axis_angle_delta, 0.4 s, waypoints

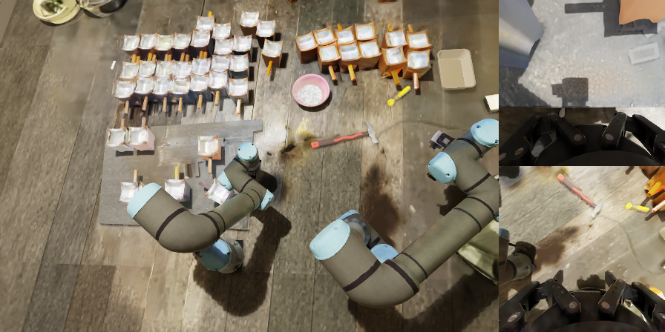R 329 -494 283, 0 0 -100, 77 -64 0, 88. L 377 197 7, 0 6 -100, 100 -2 0, 87. Camera 1 -2 1441, 27 15 -95, 4 -99 -14

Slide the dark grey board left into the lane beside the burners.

right position: 0.0 0.0 0.0
left position: -0.1 3.0 0.0; rotation: 0.84 -0.10 0.53 0.3; gripper: 8.8
